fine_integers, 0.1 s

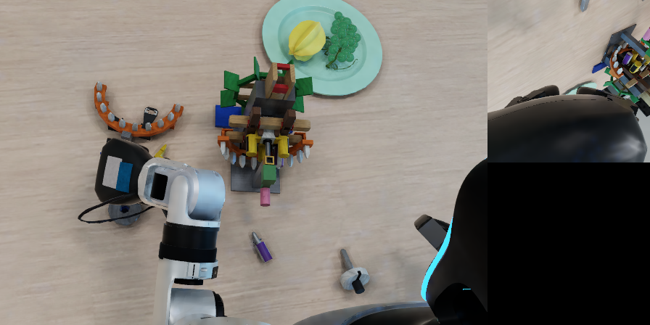R 198 -196 113, 66 36 -66, 4 86 50, 21, tips -33 71 132, -34 97 125, -59 42 53. L 306 205 70, 55 -46 -70, 50 85 -16, 21, tips 25 69 118, 25 98 120, 54 44 49. Camera 6 210 728, 41 -20 -89, -6 -98 19
19821,-19604,11278,2837,23625,6198,2084,-3328,7070,13228,-3375,9719,12479,-5918,4216,5322,30599,20461,7048,5519,23297,-4506,2105,2453,6918,11779,2475,9802,11982,5441,4429,4869

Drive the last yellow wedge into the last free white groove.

19835,-19622,11290,2836,23625,6197,2740,-3313,7159,13208,-3370,9705,12475,-5917,4216,5319,30823,20446,6060,5815,24903,-3561,2612,2450,6929,11778,2474,9797,11981,5440,4429,4866
